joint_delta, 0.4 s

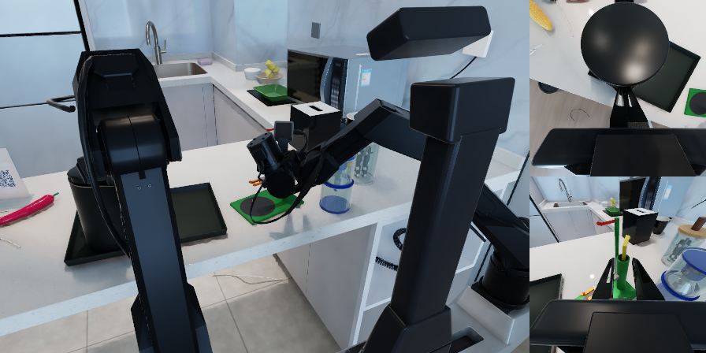R joints 54 138 -94 -17 -83 29, 419 -18 160, 88 -46 -10, -46 -89 0, 28. L joints 4 100 -80 32 9 -13, 393 382 182, 55 20 -81, 34 -94 0, 0. Camera -278 333 533, 80 -34 -49, -39 -92 0

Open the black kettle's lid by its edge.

R500500500500500500499 L482415714207547517500
